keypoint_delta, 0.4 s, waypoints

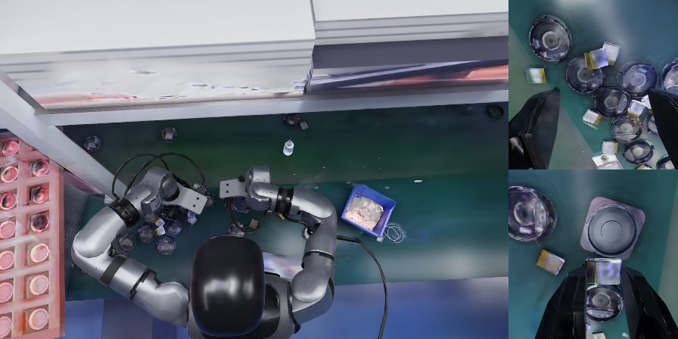R -19 945 265, -15 99 -5, -1 5 100, 24. L -199 898 239, 12 99 -6, -37 -1 -93, 65. Camera 1000, 0 93 36, 100 0 0

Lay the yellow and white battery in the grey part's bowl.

R474496502523504516525501503 L500500500499499496502499505
